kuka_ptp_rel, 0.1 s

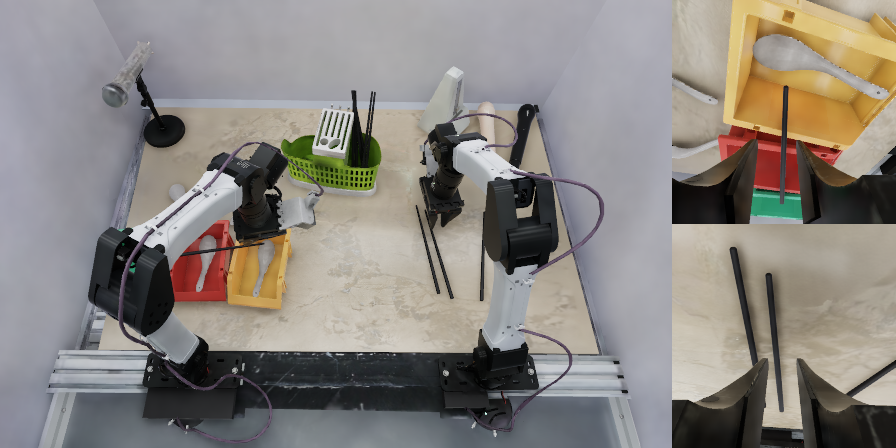R joints 9 119 87 -58 -2 1, 354 -236 40, 1 3 -100, 15 -99 -3, 24. L joints -27 93 74 -66 -1 52, 269 200 128, 8 -4 -100, -98 -18 -7, 29. Camera -152 11 975, 47 0 -88, 1 -100 0

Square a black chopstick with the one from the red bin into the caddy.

R: PTP_REL {A1 0.02, A2 0.75, A3 0.42, A4 -0.14, A5 0.01, A6 -0.17}
R: GRIP(25.2)
L: PTP_REL {A1 -0.09, A2 0.52, A3 -0.07, A4 0.17, A5 -0.09, A6 -0.08}
L: GRIP(28.9)
